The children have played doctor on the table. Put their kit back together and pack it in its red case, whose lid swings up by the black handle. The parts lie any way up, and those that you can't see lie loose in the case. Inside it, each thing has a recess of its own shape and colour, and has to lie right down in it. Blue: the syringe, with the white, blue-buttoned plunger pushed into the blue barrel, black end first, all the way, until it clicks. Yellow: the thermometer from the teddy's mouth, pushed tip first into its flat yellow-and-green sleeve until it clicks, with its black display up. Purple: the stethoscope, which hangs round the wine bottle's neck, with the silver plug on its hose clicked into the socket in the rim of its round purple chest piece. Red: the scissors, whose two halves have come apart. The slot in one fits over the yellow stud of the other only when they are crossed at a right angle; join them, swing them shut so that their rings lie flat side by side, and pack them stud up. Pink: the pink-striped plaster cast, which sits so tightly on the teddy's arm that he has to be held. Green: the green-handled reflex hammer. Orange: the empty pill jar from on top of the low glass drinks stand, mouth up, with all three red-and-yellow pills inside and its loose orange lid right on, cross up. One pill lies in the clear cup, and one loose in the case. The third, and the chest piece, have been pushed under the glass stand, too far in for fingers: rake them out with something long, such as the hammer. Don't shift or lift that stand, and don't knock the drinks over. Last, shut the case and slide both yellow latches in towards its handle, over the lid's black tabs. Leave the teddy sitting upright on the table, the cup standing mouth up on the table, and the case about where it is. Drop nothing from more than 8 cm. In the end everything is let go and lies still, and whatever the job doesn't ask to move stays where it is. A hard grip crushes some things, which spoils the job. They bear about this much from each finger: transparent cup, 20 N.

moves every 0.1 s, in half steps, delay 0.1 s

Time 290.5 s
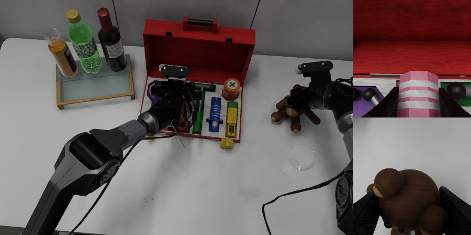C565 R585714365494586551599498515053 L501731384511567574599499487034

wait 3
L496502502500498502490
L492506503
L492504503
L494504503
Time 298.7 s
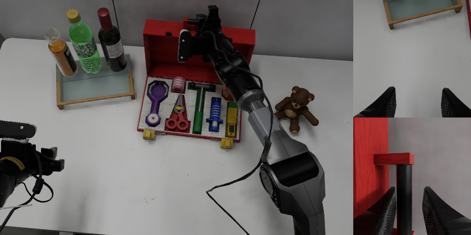C565 R512682403471538588505409541025 L426685314508581558599499487043

R506508505
R506508503
R508508501
R508508501498502498495
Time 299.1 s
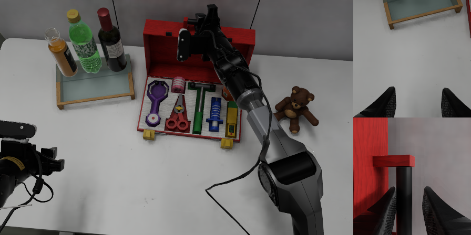C565 R512682404471538588505409541025 L426685314508581558599499488043

R506508501498502498495
R504506502500502500490
R504502502500502500490
R502500502500500500491
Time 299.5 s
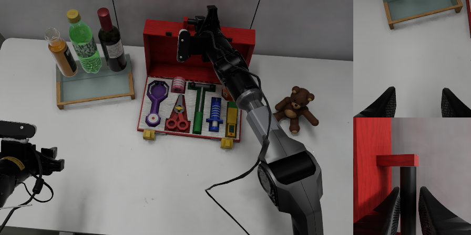C565 R512684404471539587505409542016 L426685314508581558599499488043

R502498502502500500493
R502496502502500500495
R502496502502500500495
R502498500502500500505
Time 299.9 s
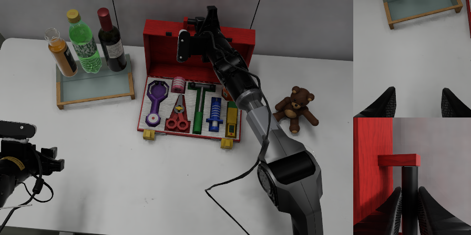C565 R512684404471539587505410542015 L426685314508581558599499488043

hold
hold
hold
hold
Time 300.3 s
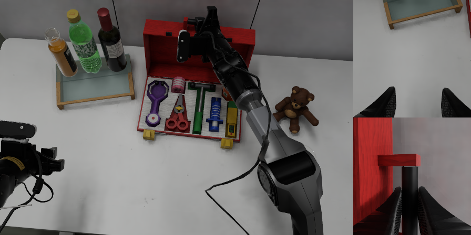C565 R512684404471539588505409542015 L426685314508581558599499488043

R498496478494500501500
R492492457488500501500
R490494433482500502500
R489496419476500502500
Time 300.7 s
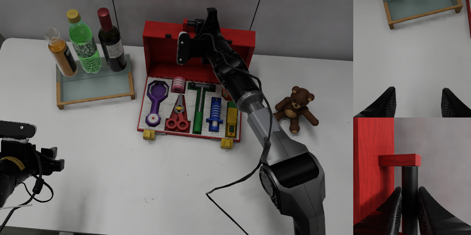C565 R512683400471541587505410544015 L426685314508581558599499488043

R488504409474500502500
R488510405472500502500
R491512418476500502500
R491520418476500502500
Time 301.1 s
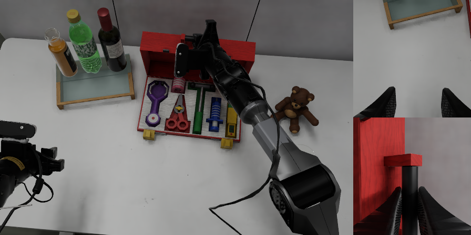C565 R510682387470550581506416554015 L426685314508581558599499488043

R491526416474500502500
R491528420476502502500
R491538418474502500500
R491544416472502502500
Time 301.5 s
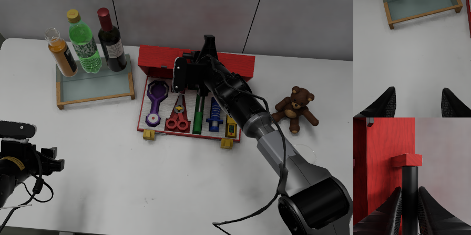C565 R509685375469557576507422562015 L426685314508581558599499488043

R491546422472502502500
R493554422472502500500
R491562420470502501500
R494562426472502500500
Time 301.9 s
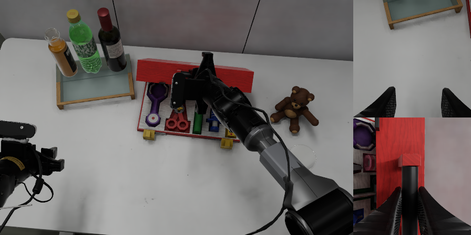C565 R508689364468565569508429570015 L426685314508581558599499488043

R494570426470502501500
R494580426470502501500
R494578432472500500500
R494584436470500501500
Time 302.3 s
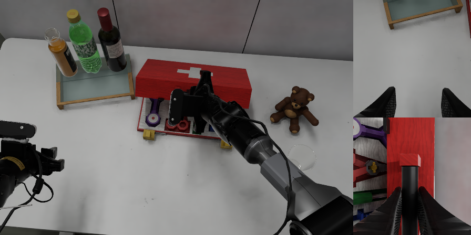C565 R507697354467572562509437578015 L426685314508581558599499488043

R495590440470500501500
R496580452474500500500
R496582456476500500500
R497584462476500500500
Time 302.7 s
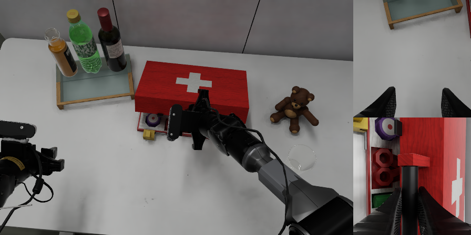C565 R506707345466578552510448585015 L426685314508581558599499488043

R498566472482500500500
R500564478484502499500
R503558484486502499500
R503548488488502499500
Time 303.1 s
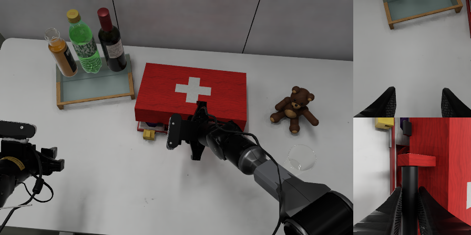C565 R505716340466583545510456589015 L426685314508581558599499488043

R503544492488500499500
R503540494490500499500
R504536496490500501500
R504532498492502501500
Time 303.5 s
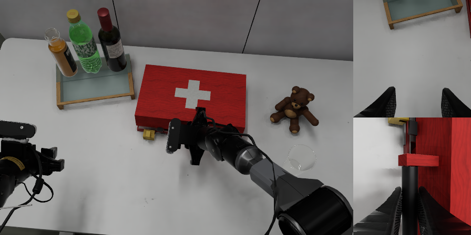C565 R505722338466585540511461592015 L426685314508581558599499488043

R504528498494500501500
R504526498494500501500
R504526500
R504526500494502501500
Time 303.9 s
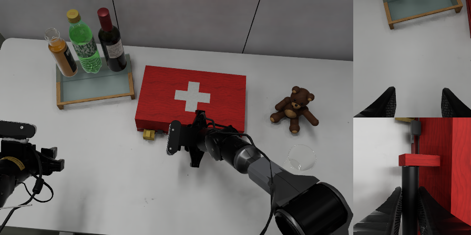C565 R505726337465586537511464593015 L426685314508581558599499488043

R504520500
R504514500
R504510502
R504510502498500498514
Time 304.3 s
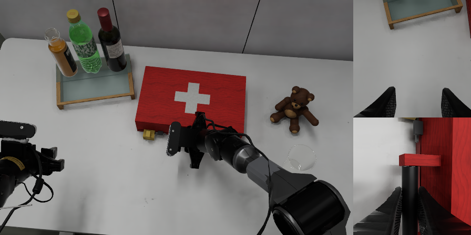C565 R505728337465586536511466593015 L426685314508581558599499488043

R504510502498500498508
R504508502
R500508496
R500506496
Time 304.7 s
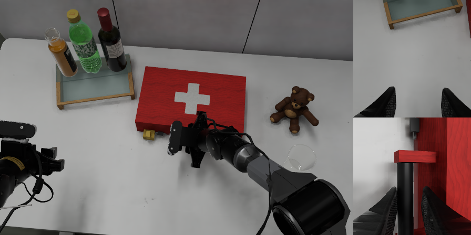C565 R506728338465587536512466593023 L426685314508581558599499488043

R498504496
R498502496
hold
hold
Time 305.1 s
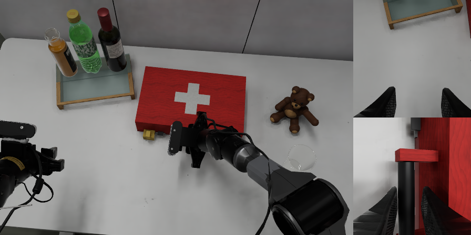C565 R506729338466587536512466593023 L426685314508581558599499488043

hold
hold
hold
hold
hold
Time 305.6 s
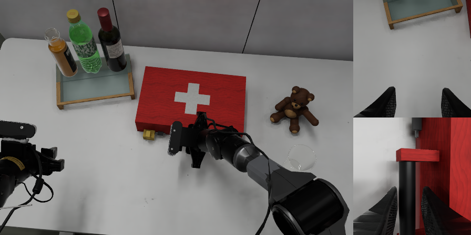C565 R506729337466587535511466593023 L426685314508581558599499488043

R502492498
R505486494
R509476491
R511466487
R517458483
R522456478
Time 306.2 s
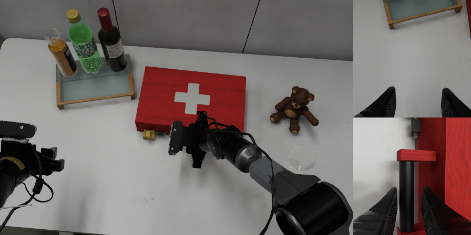C565 R506725336465587535511466594023 L426685314508581558599499488043

R534454471496512502500 L517510515494500499488
R545452466491526507500 L535518531488498497488
R561454463485546511495 L554542545482498496480
R573456460479560514495 L565562553478498498486
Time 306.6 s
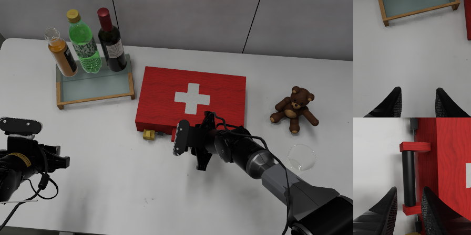C565 R510717332466587536519469593022 L430687316509584554599497488028

R574472470477570514491 L573574556478498500484
R570486478475572514493 L579574555482500502490
R564506492477574512493 L583570557486500503487
R560516501477574510500 L586568561488502503492
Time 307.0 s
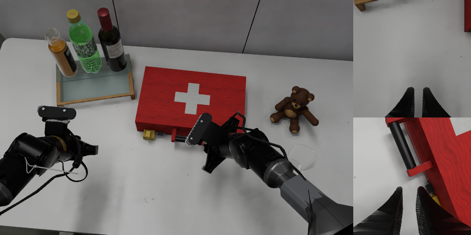C565 R520713328472589536554483583012 L441701324507592539599496490004

R557526511479576508500 L588564563492502503500
R554534517481576508500 L590562564494504503500
R552538526483576508495 L592560564496502502500
R551538528485576507495 L594560564498502502500
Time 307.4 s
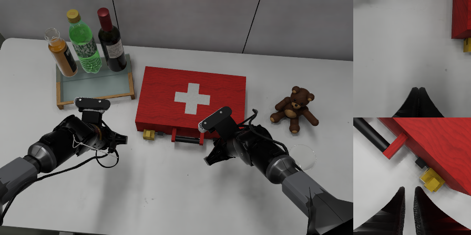C565 R528717330482592535583495555006 L455713333505595532600498490000

R553536528486578505500 L583552557
R554534525488578503500 L573544550500502500500
R552526520492570503500 L555530537
R549518514496560502500 L543522528502504502500
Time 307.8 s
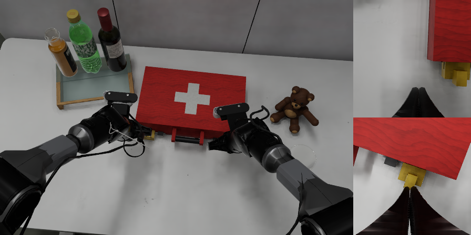C565 R535723334494594532599501516000 L467723341504595530600499491000

R539510509498544500500 L525512516
R533504505500534500500 L513504509
R522502502500520498500 L506498505
R516502503500510498500 L504498504
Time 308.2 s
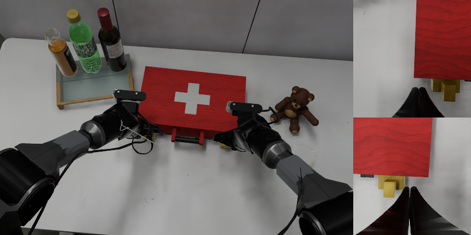C565 R540724335500595532600503491000 L471725344504595530600499490000

R510500501 L504498504
R508500501 L504498504
R508500501 L504498504
R508502501 L504498502
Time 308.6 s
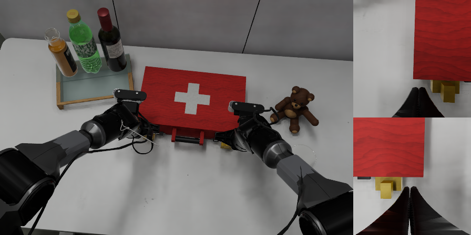C565 R541724335501595531599502489000 L471725344503595531599500490000

R508502501
R506502501
hold
hold
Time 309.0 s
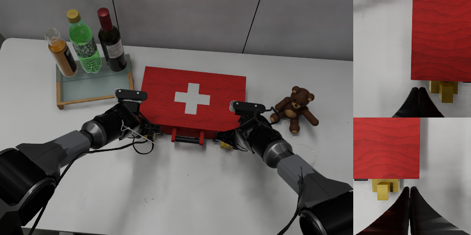C565 R542724335502595532599502488000 L471725344503595531599500489000

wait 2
R500516500 L500516500
R500534502 L500534502
R500544502 L502546502
R500550500 L500550498
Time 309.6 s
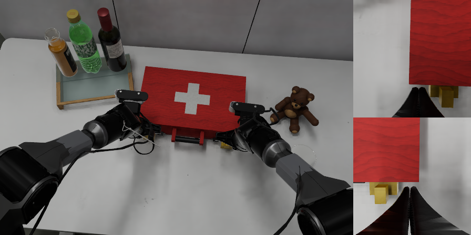C565 R542727336503595531599501488000 L472727345504595532599500489000

R500542498 L496544496
R498534498 L496538496
R488520499 L503524494
R478510500 L511514491
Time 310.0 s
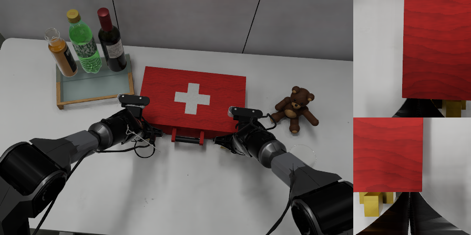C565 R542733336503595531599501488000 L472733345504595532599500489000

R470504501 L519508488
R464500501 L523504492
R464498503 L524500494
R466498503 L526500494
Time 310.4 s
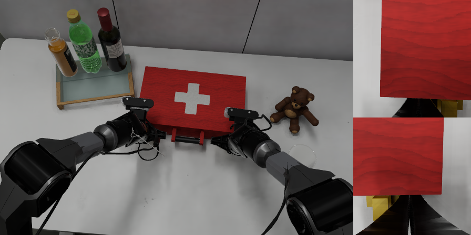C565 R539735336503595531599501487000 L475735344504595532599500489000

R466498503 L524500494
R466498503 L522500494
R470498503 L518500494
R470496503 L516500495
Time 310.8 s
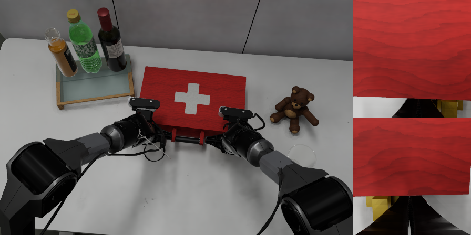C565 R536735336503595531599501487000 L479735344504595532599500489000

R470496503 L516500495
R470496501 L518500494
R476496500 L518500494
R482498500 L518500494
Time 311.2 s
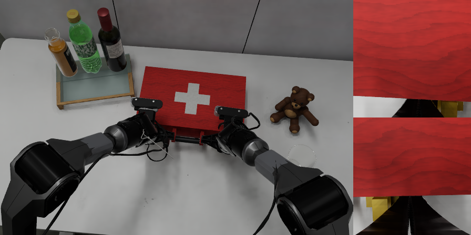C565 R534735337504595531599500487000 L480735344502595531599501490000

R482496502 L518500494
R482496502 L518500494
R482498500 L516500497
R482498500 L516500497
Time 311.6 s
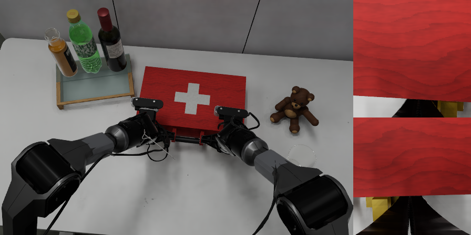C565 R534735337504595531599500486000 L480735344501595531599502490000

R482496502 L516498497
R484498501 L514498497
R484498501 L514500497
R486498501 L514500497
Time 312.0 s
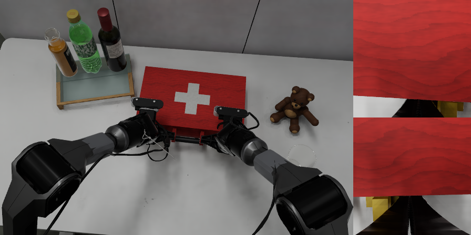C565 R534735337505595530599499487000 L480735344501595531599503490000

R486498501 L514500497
R486498501 L514500497
R488498501 L514500497
R488498501 L514498497
R488498501 L514498497
R488498501 L514500497
R488498501 L514500497
R488498501 L514498497
R488498501 L514500497
R488498501 L514500497
R500498500 L502498500
R512498501 L492498501
R518488500 L486490501
R522478498 L480480500
R522454498 L480456500
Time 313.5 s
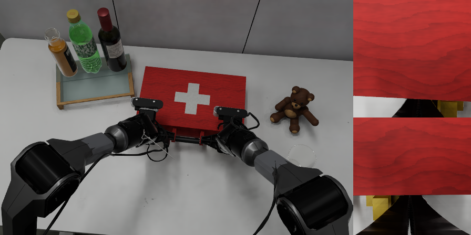C565 R533734337504595531599500489000 L480735343502595531599502489000

R522434498 L482434502
R524422498 L480420504
R528420496498504496500 L476416502
R552434475495504494508 L447434491496496504514
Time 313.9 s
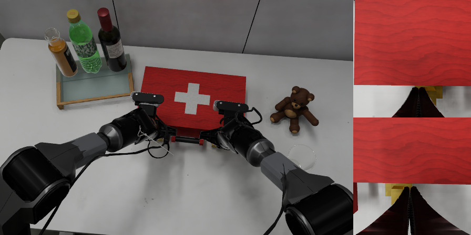C565 R531725337499594534599505490000 L483725344507594533599497487000

R570448456495504494508 L424450480497496506507
R592450432497504494512 L395454465497496506508
R611450412497504494509 L372454455497494506500
R618444403501504494515 L361450446499494506512
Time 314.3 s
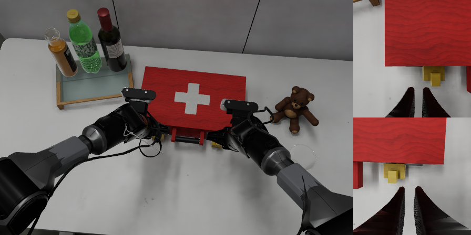C565 R536714331498593536600506492011 L476715340509594534599496486009

R618442401504504496512 L360448442500494504509
R614438404508502495519 L364446442502494504516
R612436404510502495513 L366446439504494504512
R608432406513502493525 L370444439508494503519
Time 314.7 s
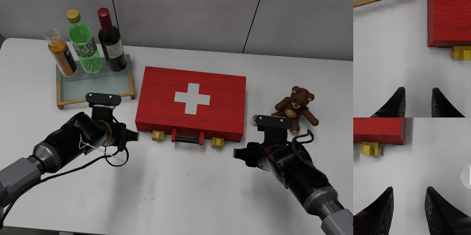C565 R549701318496590543600508494033 L459704332511592537599494487027

R606430408515502493519 L372444437510494503514
R595440419515502491515 L376442438514494505523
R584450430515500489506 L380440438517496507517
R571474444509500487500 L392452441517496509509
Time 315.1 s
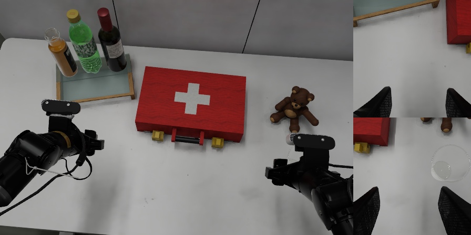C565 R562687307495583556600508497058 L443691324513587548599493487055

R562492452505500488500 L403466442515498511500
R545508464499502490500 L423488450511498511500
R532516473495504492500 L438502457507498509500
R524518480492506495500 L457512468501496508500
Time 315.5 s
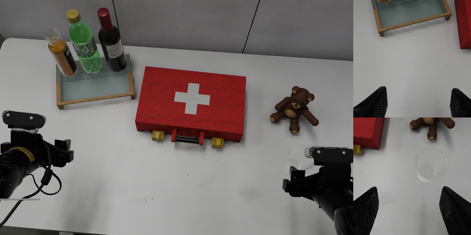C565 R568682302497578562600504500059 L431683318511580559599497486060

R523518482492506497500 L470516479497496506500
R523516482492506497500 L479516484494496505500
R525516482492506495500 L481516486494494505500
R519514484494506497500 L481516486494494505500
